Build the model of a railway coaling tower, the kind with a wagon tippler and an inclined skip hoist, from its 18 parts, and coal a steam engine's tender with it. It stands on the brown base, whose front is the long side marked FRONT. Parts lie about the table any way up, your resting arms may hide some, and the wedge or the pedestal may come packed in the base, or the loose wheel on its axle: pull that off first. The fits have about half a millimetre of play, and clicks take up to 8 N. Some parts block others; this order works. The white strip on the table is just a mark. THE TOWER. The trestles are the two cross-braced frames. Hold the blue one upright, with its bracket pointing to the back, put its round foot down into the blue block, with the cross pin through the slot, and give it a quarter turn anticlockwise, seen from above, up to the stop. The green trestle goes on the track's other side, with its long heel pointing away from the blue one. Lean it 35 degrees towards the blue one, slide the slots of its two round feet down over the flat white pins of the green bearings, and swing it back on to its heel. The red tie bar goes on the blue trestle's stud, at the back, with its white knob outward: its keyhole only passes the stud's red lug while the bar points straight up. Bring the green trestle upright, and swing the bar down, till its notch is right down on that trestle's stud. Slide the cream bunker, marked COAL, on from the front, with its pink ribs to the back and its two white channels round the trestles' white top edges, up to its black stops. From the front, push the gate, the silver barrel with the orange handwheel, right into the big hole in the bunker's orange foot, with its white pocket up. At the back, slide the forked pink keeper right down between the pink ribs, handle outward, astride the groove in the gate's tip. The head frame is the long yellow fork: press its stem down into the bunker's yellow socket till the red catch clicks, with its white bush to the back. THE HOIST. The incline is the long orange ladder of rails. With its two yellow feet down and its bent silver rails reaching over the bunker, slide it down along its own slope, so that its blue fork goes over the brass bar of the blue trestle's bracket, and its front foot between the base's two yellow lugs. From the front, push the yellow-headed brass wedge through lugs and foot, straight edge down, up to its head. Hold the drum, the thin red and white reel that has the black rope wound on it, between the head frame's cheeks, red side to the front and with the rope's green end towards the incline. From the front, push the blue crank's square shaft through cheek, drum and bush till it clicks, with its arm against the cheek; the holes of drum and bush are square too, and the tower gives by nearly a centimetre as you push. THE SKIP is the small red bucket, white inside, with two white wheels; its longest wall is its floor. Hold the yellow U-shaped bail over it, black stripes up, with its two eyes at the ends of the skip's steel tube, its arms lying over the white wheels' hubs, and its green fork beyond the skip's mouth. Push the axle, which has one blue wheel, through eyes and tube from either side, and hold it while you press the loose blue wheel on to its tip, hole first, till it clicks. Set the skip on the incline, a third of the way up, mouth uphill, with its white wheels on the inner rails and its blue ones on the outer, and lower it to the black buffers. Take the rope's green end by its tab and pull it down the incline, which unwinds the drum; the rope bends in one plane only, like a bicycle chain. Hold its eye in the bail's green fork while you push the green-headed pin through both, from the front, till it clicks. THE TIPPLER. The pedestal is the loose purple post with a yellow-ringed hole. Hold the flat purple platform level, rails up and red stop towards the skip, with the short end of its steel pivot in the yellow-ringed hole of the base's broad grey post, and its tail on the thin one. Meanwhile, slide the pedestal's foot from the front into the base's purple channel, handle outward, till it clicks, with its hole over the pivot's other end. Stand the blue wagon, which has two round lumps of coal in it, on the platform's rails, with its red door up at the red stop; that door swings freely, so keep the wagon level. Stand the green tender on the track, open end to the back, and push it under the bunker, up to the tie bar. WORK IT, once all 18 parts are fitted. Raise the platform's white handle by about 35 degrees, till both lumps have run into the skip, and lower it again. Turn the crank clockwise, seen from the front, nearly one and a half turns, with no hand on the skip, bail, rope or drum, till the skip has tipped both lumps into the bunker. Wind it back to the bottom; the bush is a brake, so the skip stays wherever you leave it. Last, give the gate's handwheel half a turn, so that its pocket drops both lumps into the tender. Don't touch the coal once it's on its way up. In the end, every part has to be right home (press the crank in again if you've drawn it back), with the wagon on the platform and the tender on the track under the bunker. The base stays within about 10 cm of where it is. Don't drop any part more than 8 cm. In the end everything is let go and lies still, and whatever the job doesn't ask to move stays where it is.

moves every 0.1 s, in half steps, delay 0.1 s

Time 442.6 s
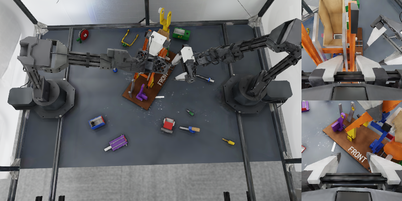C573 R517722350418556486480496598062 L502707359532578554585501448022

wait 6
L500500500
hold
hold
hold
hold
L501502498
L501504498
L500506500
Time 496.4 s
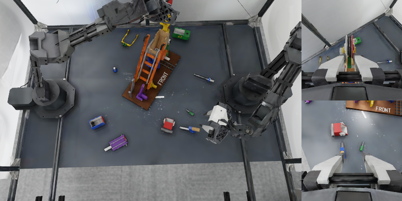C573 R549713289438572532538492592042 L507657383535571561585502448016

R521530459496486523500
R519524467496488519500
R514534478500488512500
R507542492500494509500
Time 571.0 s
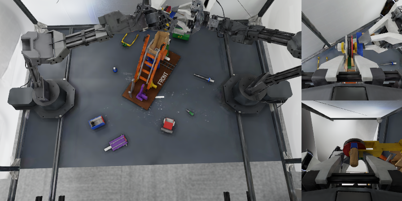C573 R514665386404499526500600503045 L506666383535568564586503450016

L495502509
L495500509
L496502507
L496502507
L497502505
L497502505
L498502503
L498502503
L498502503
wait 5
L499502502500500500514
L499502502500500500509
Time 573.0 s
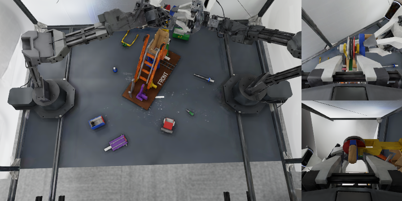C573 R514665386404499527499600503045 L505666386534568565587503452025

L506500490
L503498490
L502498492
L502498497
L502498497
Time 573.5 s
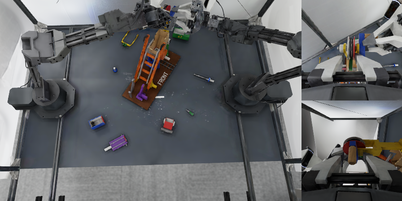C573 R514665386404499527499600503045 L505666385534568565587503451024

L502498497
hold
L501496498
L500496500
L501498498
hold
R522500494 L496492491
R544502488 L491484483
R568500485 L488474480
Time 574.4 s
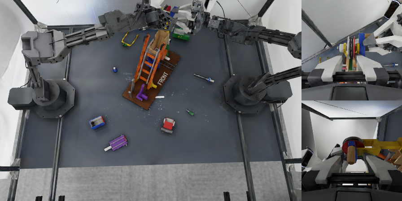C573 R517665385403499526500600502045 L505667384534568565587503451024

R580498483504502500500 L485464478
R583502482506504501500 L486460476
R557502488 L488466484
R557508488509506496500 L494450485499500497538
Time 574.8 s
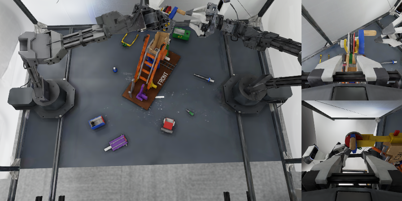C573 R530665382404498528499600504045 L504664380533569564587504451024

R567512487515512490500 L498428487499500497538
R552510493512512491500 L501440489500500496524
R528504507510514490500 L518490471492502498506
R512500516512514486500 L534526452484502500500
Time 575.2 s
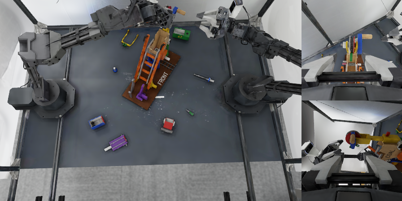C573 R538666381406500533505599512045 L503655378534569564588501452061

R507496520518516485500 L542540437479502500500
R501486523520516484500 L543544432479502500500
R494476527521516487500 L539546435479502500500
R493472528521516487500 L534548439481500501500
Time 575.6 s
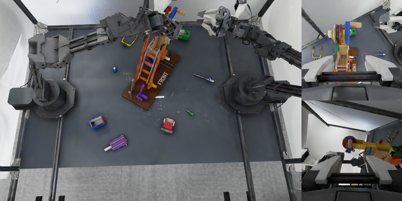C573 R539666384410506543516596521045 L510663367534577554587496451061

R492468527519518486500 L532550438481500501500
R492466527519518486500 L531550437481498501500
R490464526519518486500 L529550436481498501500
R492474518512512491500 L520532456488500500500
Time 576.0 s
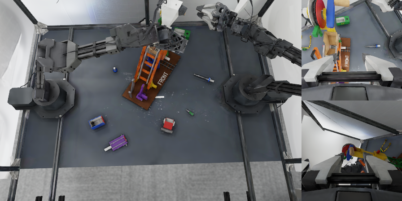C573 R538662389416509553528591529045 L515673356532583546588492453061

R494474515510510490500 L515530456487500502500
R493470517513514484500 L517538450485498503500
R492462518517516482500 L519548442482498504500
R491472511511510488500 L516530454490500501500
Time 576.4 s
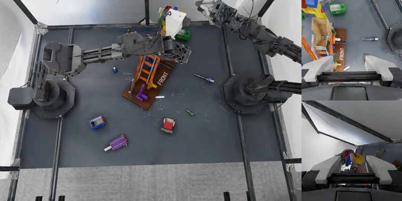C573 R537658391421512560539586533045 L517680348530587539589490455061

R495472509510510487500 L514530451490500501500
R495470509511512485500 L513536448486498504500
R494466506513514480500 L515546437484498505500
R495472504510508487500 L510532453487500502500
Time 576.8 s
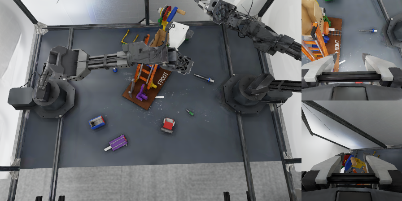C573 R537656393426516566547582533045 L519686341527590534589489456061

R497476501508508486500 L508528452487498502500
R500474500507510483500 L507538447485496506500
R499472497507510479500 L507548435484496507500
R497474496505506487500 L506530448489500503500
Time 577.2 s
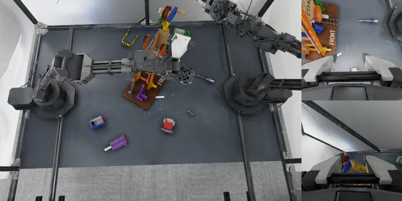C573 R537653393433521571559573534045 L520694330523594526591489460061

R499478493503506486500 L503528449489500503500
R502478492502508480500 L502536446487496507500
R503476486505508475500 L501548436485496510500
R500480491503504483500 L501532453490498506500
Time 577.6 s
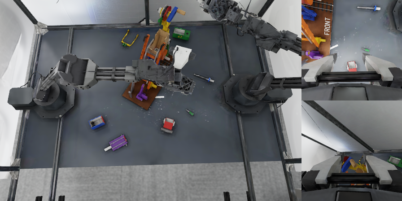C573 R538650391439528574569566531045 L520701321519596520592490462061

R502484488501502482500 L500528447490498506500
R507484483500504479500 L495534442487496507500
R508484477500504475500 L493544434486496508500
R501486482501502482500 L496528450490498506500
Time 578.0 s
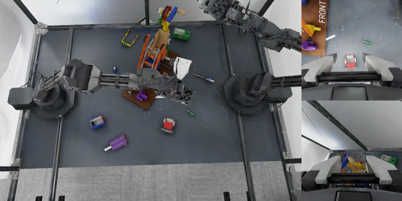C573 R539649388445536575577556530045 L519707312514598514593491465061

R507486483501502482500 L492532449491498509500
R512488479498500478500 L490536444488496509500
R512488470497498473500 L489542437487496511500
R506490481496500482500 L493526450490498506500
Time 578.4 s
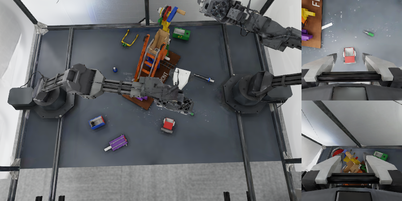C573 R542648383450545574584546529045 L518715303508599508594495468061

R509492480496498482500 L491524447490498506500
R514494478497496477500 L487530445491496509500
R516494472497496473500 L482544437488494514500
R511492481498498483500 L488530452491496509500
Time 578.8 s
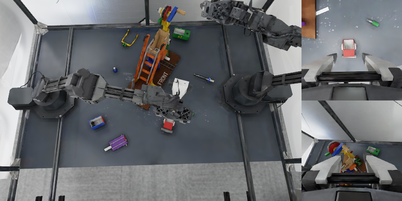C573 R544648379455554571589536529045 L515721294502600503595499470061

R519498478497494477500 L493536468495500504500
R530504475494492469500 L496548482496500503500
R542512473491486463500 L496542491
R548518476491484463500 L496524500
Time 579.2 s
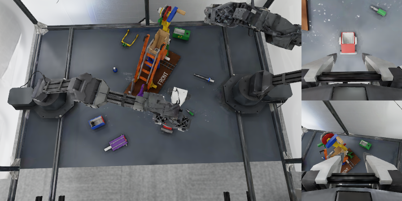C573 R549651374462565566592520533045 L514728289501600501595500470061

R553528486489484466500 L497506501
R558538495486484467500 L496504503
R560548499485482469500 L496504500
R560556499486480472500 L497504501
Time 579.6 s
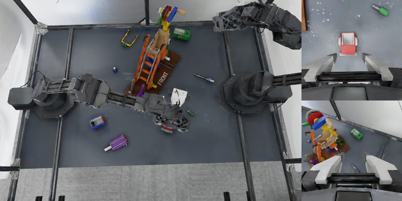C573 R559656371468576556589504545045 L514728289500600501595500470061

R538540501491488483500 L498504499
R532536500491490488500
R530538496491486488500
R528534499491488491500
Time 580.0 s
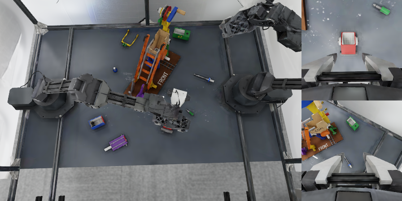C573 R566663370470583548584499555045 L514729289500600500595500470061

R523530499492490493500
R518528496494490494500
R517526498496490495500
R514522499497492498500
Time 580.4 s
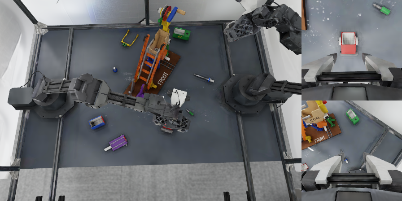C573 R570667369469585543579498561045 L514729289500600500595500470061

R511518501497496498500
R509516500497494498500
R507516499497494498500
R507518499497494498500
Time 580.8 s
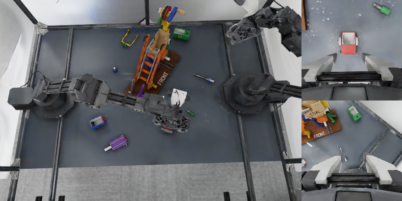C573 R572669368467586540576499565045 L514729289500600500595500470061

R506516501497494498500
R503512502
R503508504
R500506504
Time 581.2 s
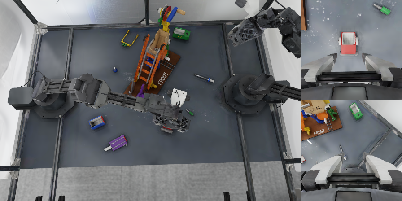C573 R573671368466586538574500568045 L514729289500600500595500470061

R500508504
R500506504
R500506504
R500504504
R500504504
hold
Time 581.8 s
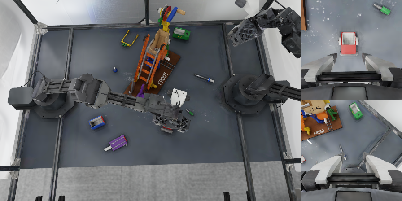C573 R573671368466586538574500567045 L514729289500600500595500470061

hold
hold
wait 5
L497510501
L496520500
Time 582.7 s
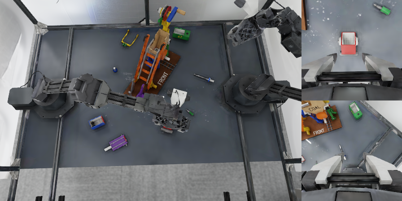C573 R573671368466586538574500567045 L514729289499600500595501470061

L496530500
L498528499
L497524496
L497520496
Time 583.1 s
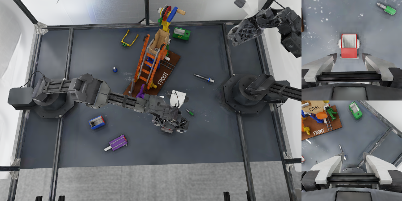C573 R573671368466586538574500567045 L514734289500600500595500470061

L498518499
L498520499
L497522498
L497520496
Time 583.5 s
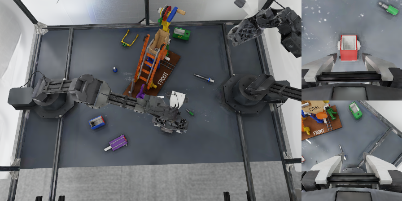C573 R573671368466586538574500567045 L514737289500600500595500470061

L497520498
L497514498
L497510498
L497506496
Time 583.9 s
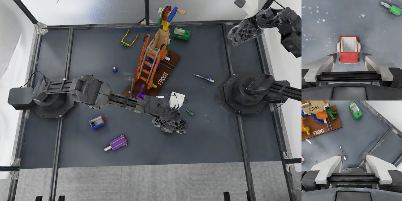C573 R573671368466586538574500567045 L514739289500600500595500470061

L498506499
L497506498
L497504498
L498504499
hold
L497504496
hold
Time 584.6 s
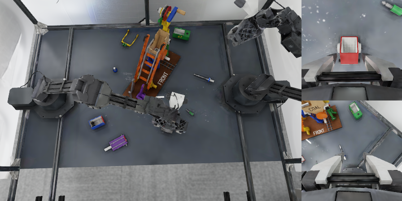C573 R573671368466586538574500567045 L513739289500600500596501470061

L498500499500502500460
L501498498501502498460
L501498498501502498460
L501496498499500497461
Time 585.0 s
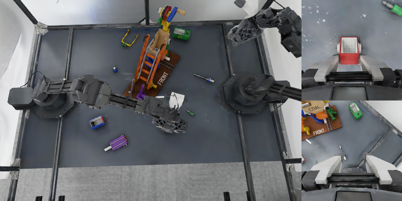C573 R573671368466586538574500567045 L513740289499600500596501470040

L502498501500500500461
L500496500500500500461
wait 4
L501476498
L500452500
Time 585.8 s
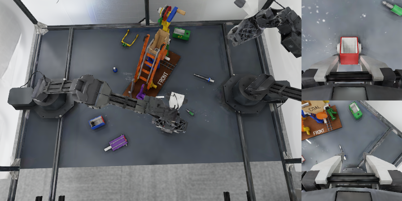C573 R573671368466586538574500567045 L513740289499600501596501470040

L486444492499496497490
L478444486498492495490
L473448483497492494490
L476456482497496494490
